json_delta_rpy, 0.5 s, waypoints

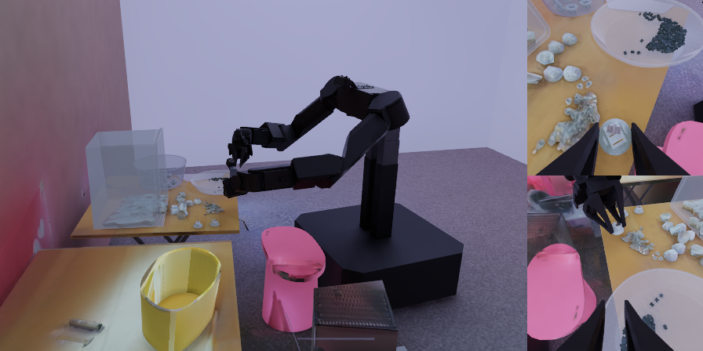R 515 -103 115, 38 77 -51, 90 -44 -1, 18. L 602 68 67, 17 -78 -60, -98 -21 0, 32. Camera 1066 1754 772, -32 -88 -34, -94 34 0

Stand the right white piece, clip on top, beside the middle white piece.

{"right": {"position": {"x": -9.6, "y": -6.7, "z": 1.9}, "rotation": {"roll": 0.0, "pitch": -0.4, "yaw": -1.6}}, "left": {"position": {"x": 16.2, "y": 83.6, "z": -20.5}, "rotation": {"roll": 0.2, "pitch": -0.2, "yaw": 19.0}, "grip": 0.26}}
